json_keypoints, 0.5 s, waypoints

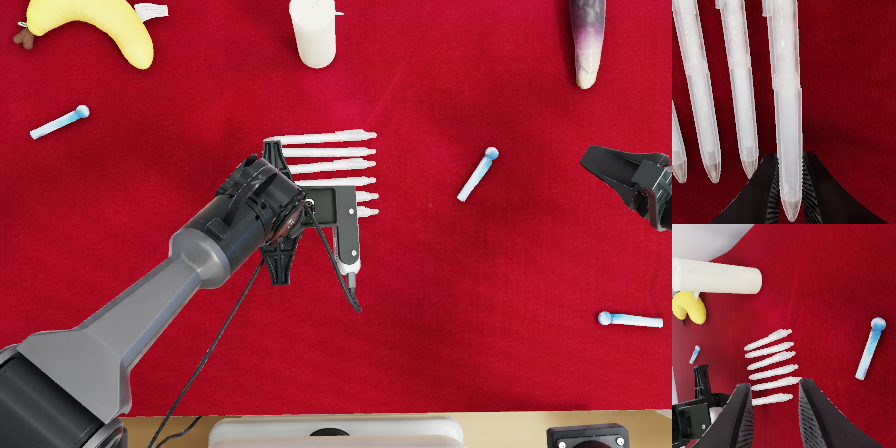R 344 -268 222, 51 64 -58, -14 -60 -79, 21. L 305 61 46, -2 1 -100, -100 -4 2, 10. Camera 257 -10 853, 5 0 -100, -2 -100 -1
{"right": {"points": [283.3, -344.5, 291.8, 347.4, -255.7, 238.6, 341.5, -280.6, 206.0]}, "left": {"points": [307.3, 59.4, 166.3, 290.0, 60.2, 46.6, 319.9, 61.6, 46.1]}}

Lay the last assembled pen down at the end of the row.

{"right": {"points": [283.3, -344.5, 291.8, 347.5, -255.6, 238.7, 341.4, -280.7, 205.8]}, "left": {"points": [307.9, 62.1, 147.9, 295.7, 63.3, 28.1, 315.7, 64.2, 27.7]}}
